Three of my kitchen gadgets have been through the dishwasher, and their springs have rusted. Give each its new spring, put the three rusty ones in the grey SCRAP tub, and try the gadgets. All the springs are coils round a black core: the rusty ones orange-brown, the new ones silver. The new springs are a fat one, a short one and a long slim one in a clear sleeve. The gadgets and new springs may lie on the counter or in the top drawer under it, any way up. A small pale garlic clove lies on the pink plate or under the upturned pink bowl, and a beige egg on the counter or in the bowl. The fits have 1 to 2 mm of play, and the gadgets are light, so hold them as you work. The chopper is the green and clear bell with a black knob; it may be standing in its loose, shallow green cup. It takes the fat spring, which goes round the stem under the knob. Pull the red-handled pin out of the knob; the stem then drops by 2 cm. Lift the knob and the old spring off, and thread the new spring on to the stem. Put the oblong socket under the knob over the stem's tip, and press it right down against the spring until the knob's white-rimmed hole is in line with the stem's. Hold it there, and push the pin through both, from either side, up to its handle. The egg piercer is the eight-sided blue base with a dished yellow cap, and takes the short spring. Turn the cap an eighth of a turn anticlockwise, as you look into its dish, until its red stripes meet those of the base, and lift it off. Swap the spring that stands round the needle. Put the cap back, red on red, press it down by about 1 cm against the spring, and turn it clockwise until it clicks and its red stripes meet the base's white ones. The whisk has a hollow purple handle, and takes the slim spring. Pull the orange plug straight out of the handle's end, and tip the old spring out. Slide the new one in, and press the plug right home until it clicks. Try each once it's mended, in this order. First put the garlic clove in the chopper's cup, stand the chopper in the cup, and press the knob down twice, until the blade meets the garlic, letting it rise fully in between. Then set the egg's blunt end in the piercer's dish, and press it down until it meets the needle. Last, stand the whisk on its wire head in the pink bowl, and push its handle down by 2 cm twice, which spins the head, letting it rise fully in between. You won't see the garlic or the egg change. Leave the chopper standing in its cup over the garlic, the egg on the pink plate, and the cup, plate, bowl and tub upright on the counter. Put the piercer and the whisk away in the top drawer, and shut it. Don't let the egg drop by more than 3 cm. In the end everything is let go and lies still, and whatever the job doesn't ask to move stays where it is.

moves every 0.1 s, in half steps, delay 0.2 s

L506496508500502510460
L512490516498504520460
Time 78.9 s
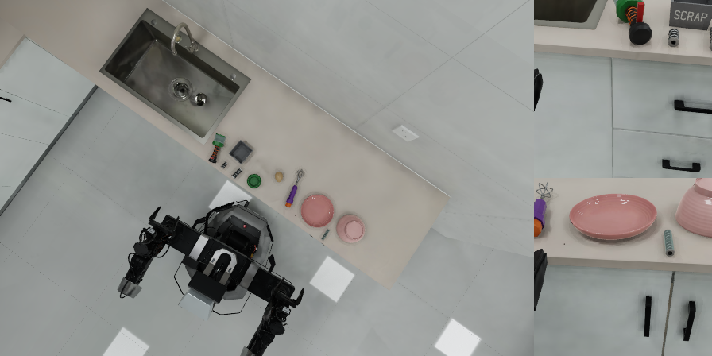C587 R532828150549498587587503451093 L387829234549502587587498451094

L530488534496508536460
L541484549495512550466
L551498561493512556478
L561506565495516556492
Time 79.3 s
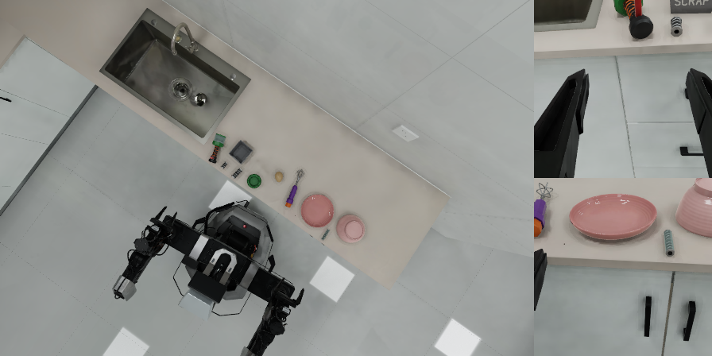C587 R532828150549498587587503451093 L391828238552512585583515447042

L585524555495528558500
L581534561497524558500
L583554557497524556500
L585564553499526554500
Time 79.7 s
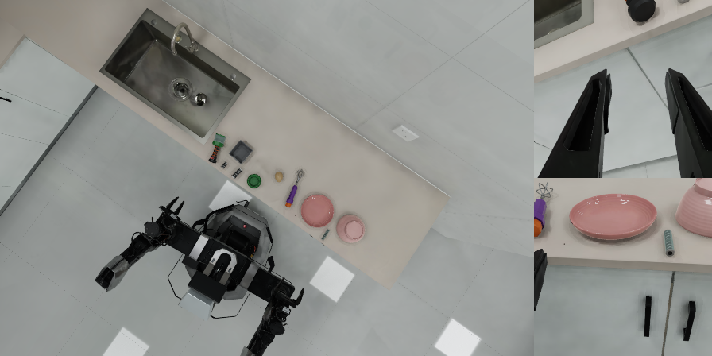C587 R532828150549498587587503451093 L403829250553533578564545438027

L583582543499528554500
L582590539501528552500
L578604529501530550500
L574610521501530548500
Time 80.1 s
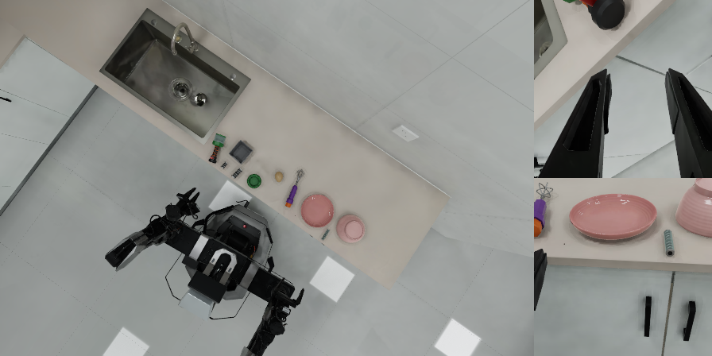C587 R532828150549498587587503451093 L419842260551551569530565430027

L562618509501530548500
L558620503501532546500
L548626495501532542500
L540626490502530540500
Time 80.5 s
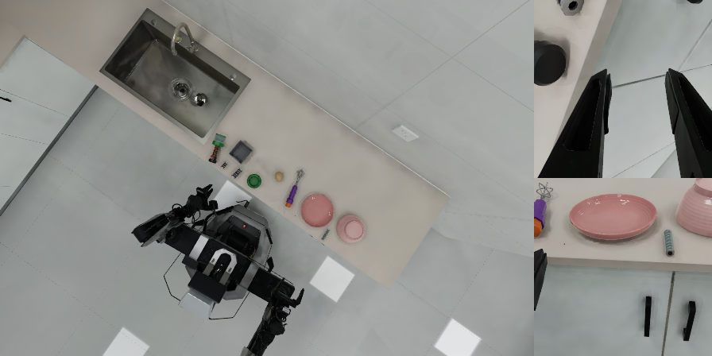C587 R532828150549498587587503451093 L433863263545566560491571430027

L538622496502524534500
L544610507502520526500
L548588525502510514500
L550566535
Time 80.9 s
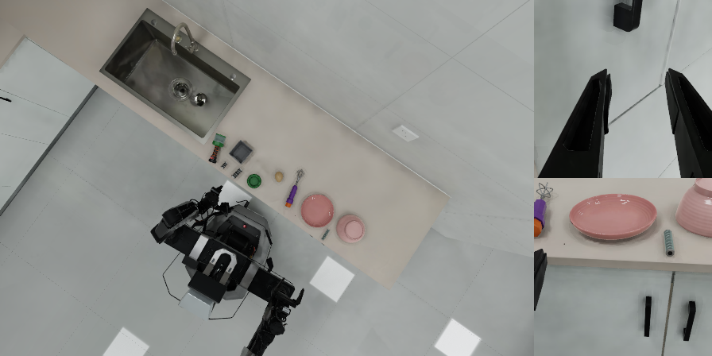C587 R532828150549498587587503451093 L441886262539575553460566436027

L538540530
L524524522
L510512512
L504504508
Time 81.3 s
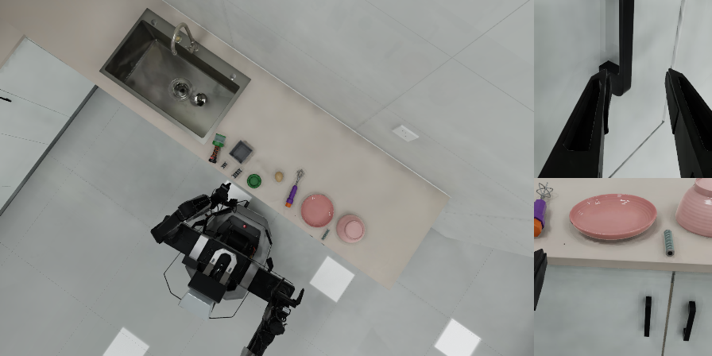C587 R532828150549498587587503451093 L450897267538577552455564438027

L498502504
hold
hold
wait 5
L504506506
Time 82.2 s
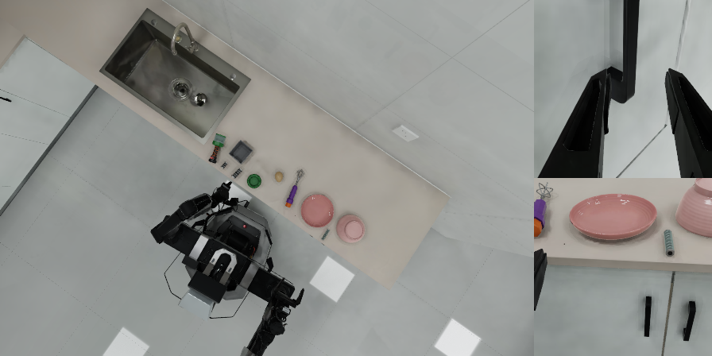C587 R532828150549498587587503451093 L450898268537576553456565438027

L506514510
L508522516
L510524518
L510522518
L510518514
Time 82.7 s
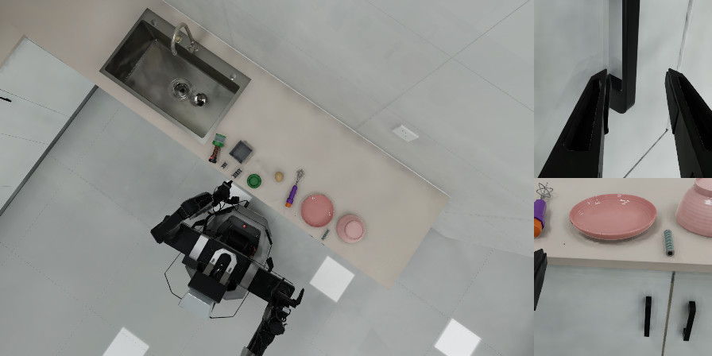C587 R532828150549498587587503451093 L451901270537577553455564438027

L508514512
L508512510
L506510508
L504512508
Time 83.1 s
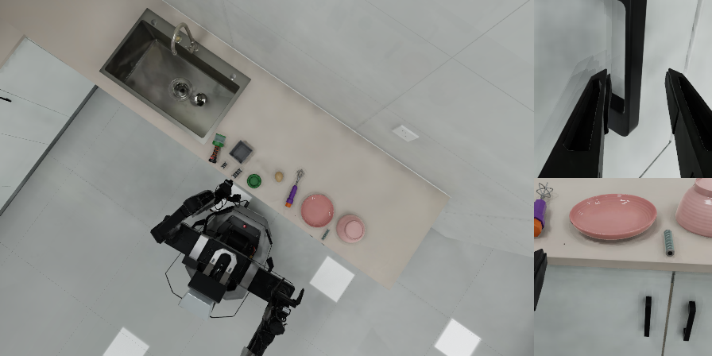C587 R532828150549498587587503451093 L453904273537576553455565438027

L504508506
L504506504
L504502504
L506500504500500498473
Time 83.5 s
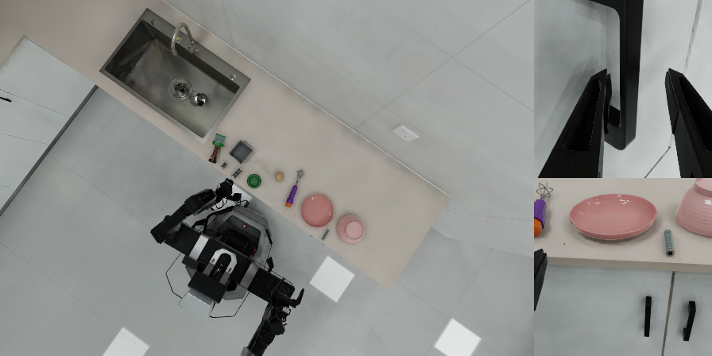C587 R532828150549498587587503451093 L453907274536577552455564438027

L506496504500500498473
L502498502500502498487
L500500500500502500492
L500500500500500500492
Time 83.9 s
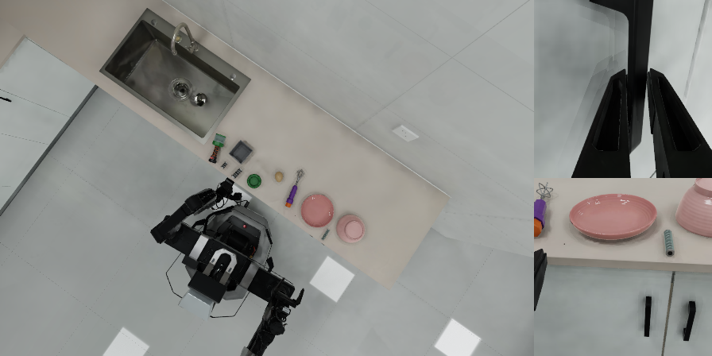C587 R532828150549498587587503451093 L454907275537577553455564438009

L500500500500500500492
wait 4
L496500492
L490500486498500502492
L480500470496500502492
L469502456494500504492
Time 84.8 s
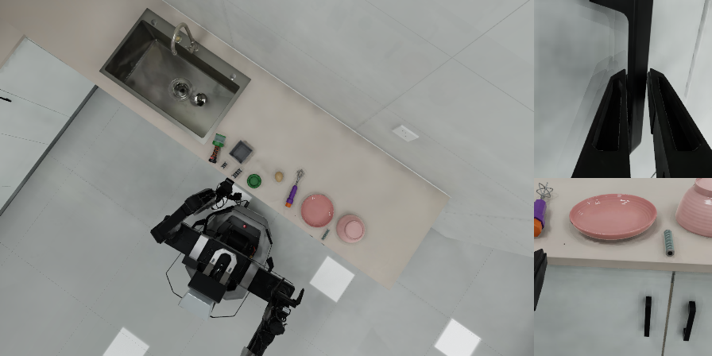C587 R532828150549498587587503451093 L454907275537576553456565438009

L463502446492502506492
L461502444492502506492
L461502444494500506492
L461502444494500508492
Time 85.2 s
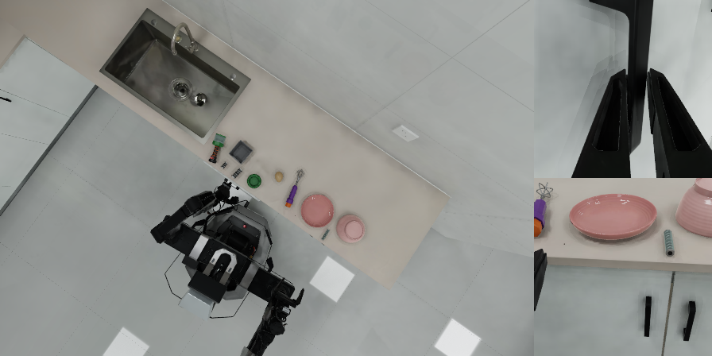C587 R532828150549498587587503451093 L449907268537578550455562436009

L463502446494502508492
L465502448494502506492
L471502458494502506493
L478502468494502504493
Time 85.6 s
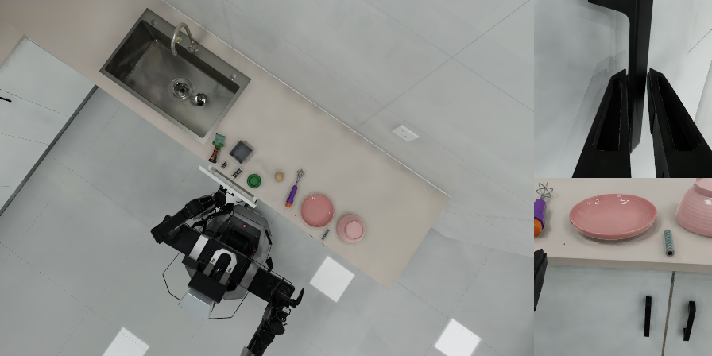C587 R532828150549498587587503451093 L442907259534581548453559434009

L488502482496502502515
L492502488498500502515
L496500494500500502511
L500498496
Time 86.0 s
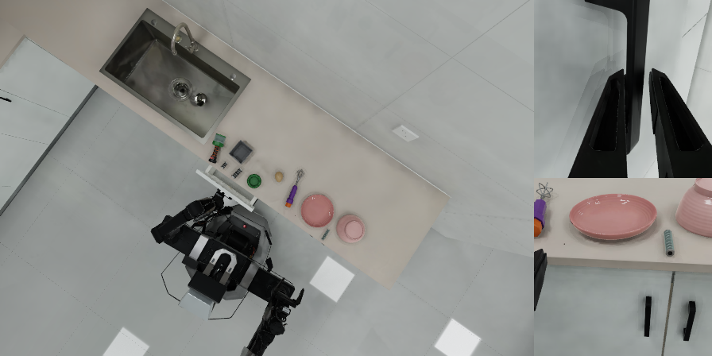C587 R532828150549498587587503451093 L439907254533583546452556433016

hold
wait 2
L498488494
L496476490
L494446488500500498529
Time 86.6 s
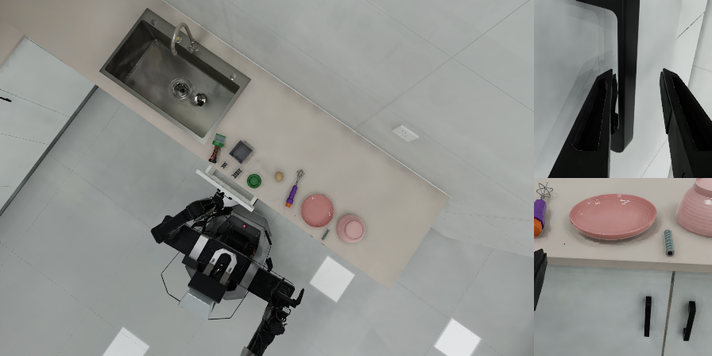C587 R532828150549498587587503451093 L439907254532583546451556433022

L492424486500500498529
L498400490500500498516
L502388492
L520398496492500504500
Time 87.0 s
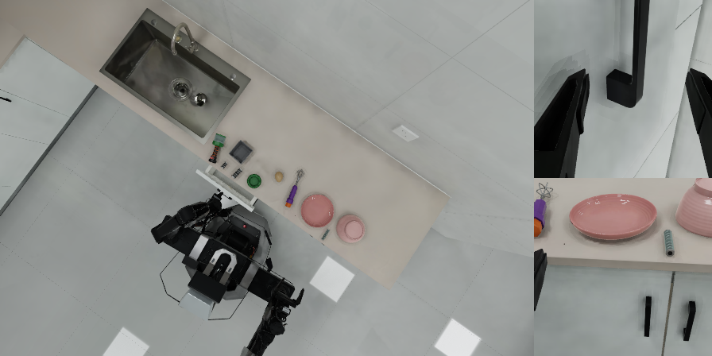C587 R532828150549498587587503451093 L436897251531584544450554432049

L532418494482500510500
L544438495474500514500
L548446495472500516500
L552460505474500516500
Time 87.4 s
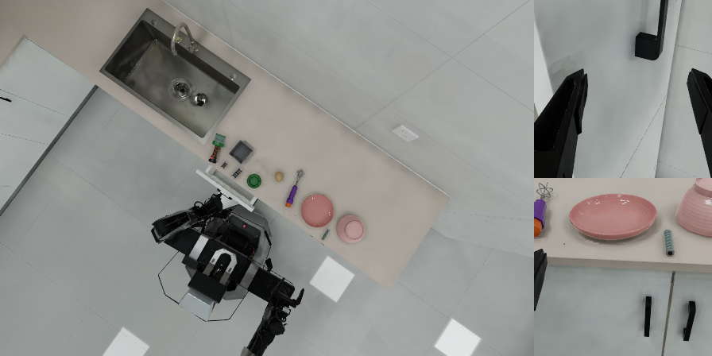C587 R532828150549498587587503451093 L438880248524590536447543427050

L554472513476500516500
L548506527486500510500
L542530539494498502500
L514546516
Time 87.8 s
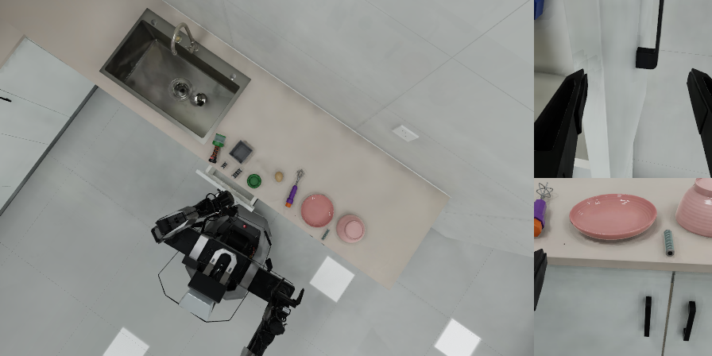C587 R532828150549498587587503451093 L447874249513597519442523422050

L496546496
L474528466496500502500
L461514446496500504500
L471504456
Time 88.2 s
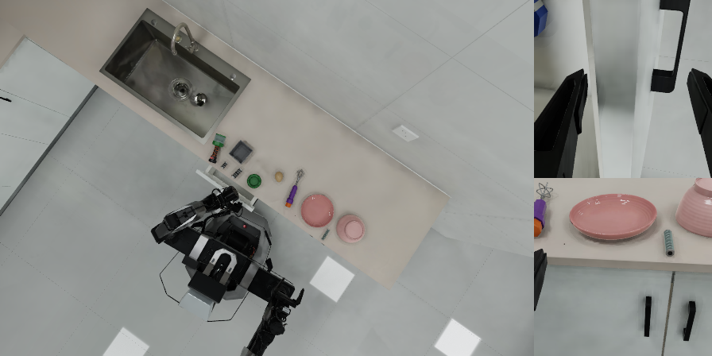C587 R532828150549498587587503451093 L449881251512598518443521420050

L461504444492504508500
L459502437492502506500
L461504444492502506500
L457506439492504506500
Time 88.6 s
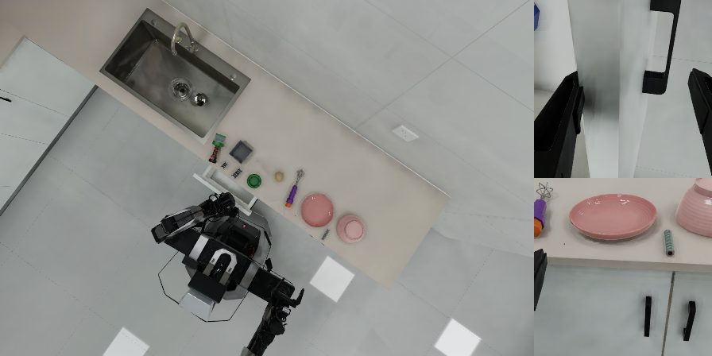C587 R532828150549498587587503451093 L444882244512598517444521420051

L457504437492502506500
L461504446492504506500
L457504439490504508500
L455504435492502506500
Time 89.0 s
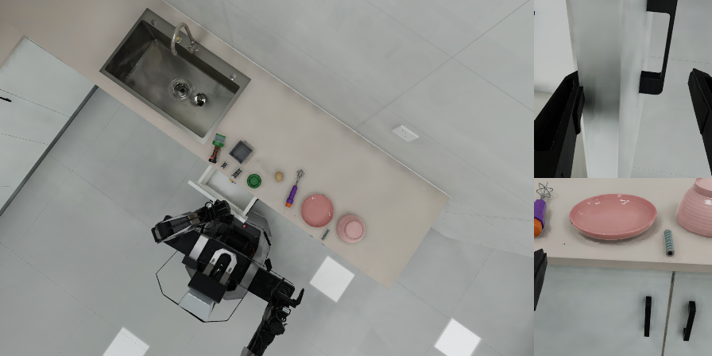C587 R532828150549498587587503451093 L436881233510599514443517420051

L461504446492504506500
L459504441492504508500
L455504439492500506500
L463504452492504506500
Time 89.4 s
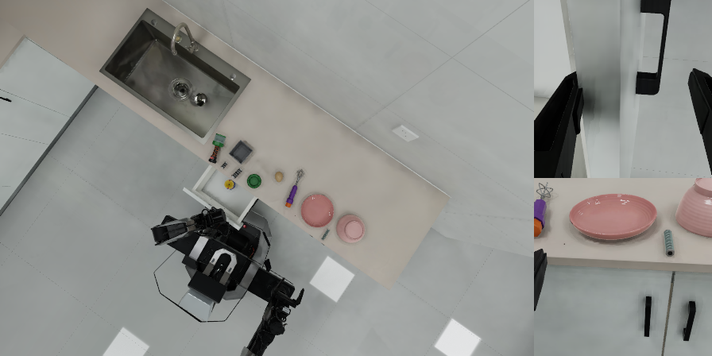C587 R532828150549498587587503451093 L431882225508599511443514419051

L465504454490504508500
L467502458494502506500
L467502458494504504500
L470502464494504504500
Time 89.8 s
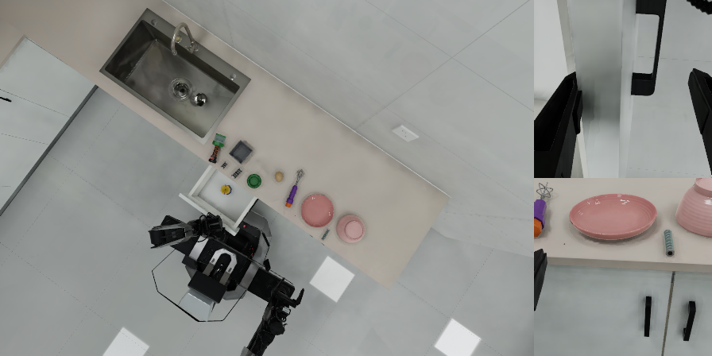C587 R532828150549498587587503451093 L425882217506599509443510418051

L482502476
L486502484
L494480494
L498458500
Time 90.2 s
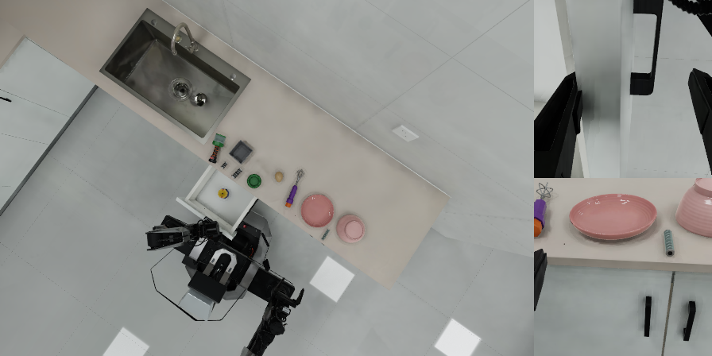C587 R532828150549498587587503451093 L422882212505600507442509419051

L504442504
L510440508
L512462506
L508486504
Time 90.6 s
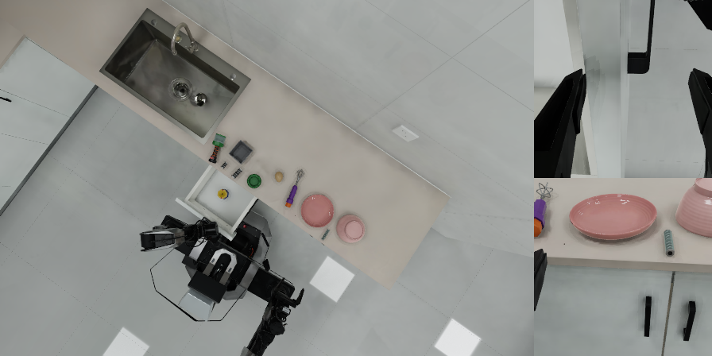C587 R532828150549498587587503451093 L420874212502600506441506419051

hold
hold
hold
hold
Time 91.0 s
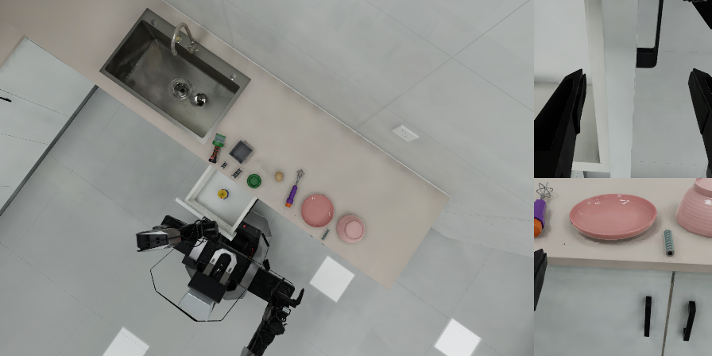C587 R532828150549498587587503451093 L422871213504600506442507419051

R510482508496504502500
R520464516492506504500
R544438539486512510500
R563424557482516512500
R587436575478520516500
R595456587476516516500
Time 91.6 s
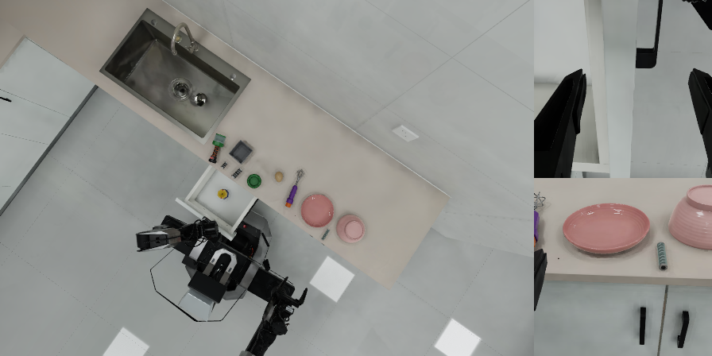C587 R537818154553503585585503447093 L422871213504600506442507419051

R591484599478508516500
R607498591480514514500
R611522589480514514500
R613532587482514514500
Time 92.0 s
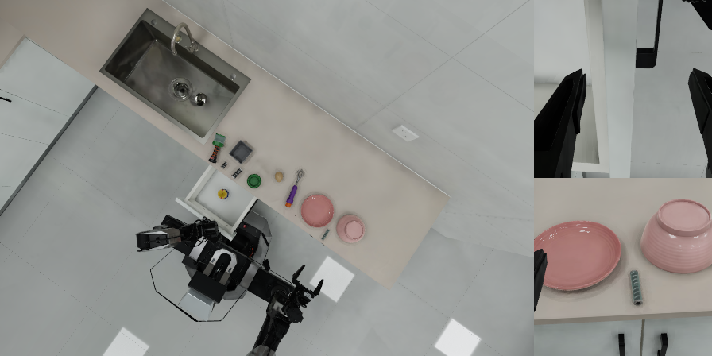C587 R555808170561517577578503438093 L422871213504600506442507419051

R611554579482512514500
R611564573484512512500
R607580565484512512500
R603588561486512512500
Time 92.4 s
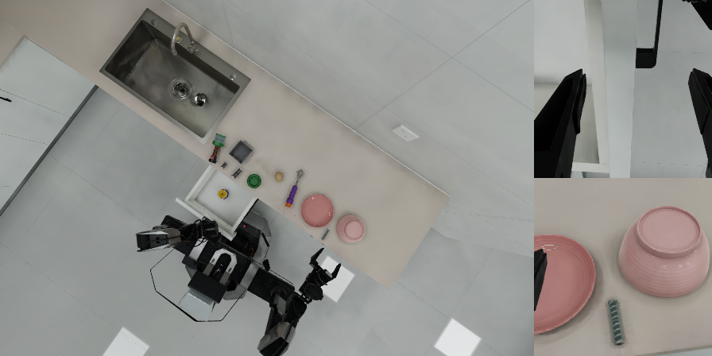C587 R575813186565529570573502431093 L422871213504600506442507419051

R599600549486512512500
R593606543488510512500
R580602531488510510500
R568594525490508510500
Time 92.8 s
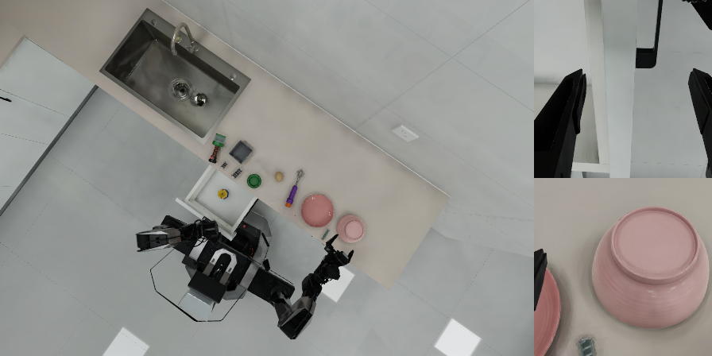C587 R594828197568538563567501426093 L422871213504600506442507419051

R546566515494506506500
R530542506496504504500
R514518502
R508504500
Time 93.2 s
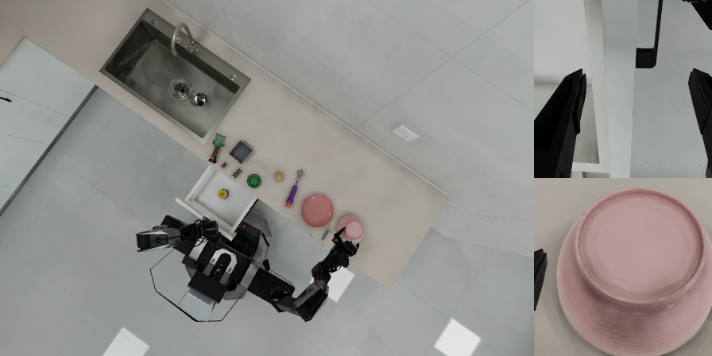C587 R605844201568545557564500423093 L422871213504600506442507419051

hold
hold
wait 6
R502510502
R502520504
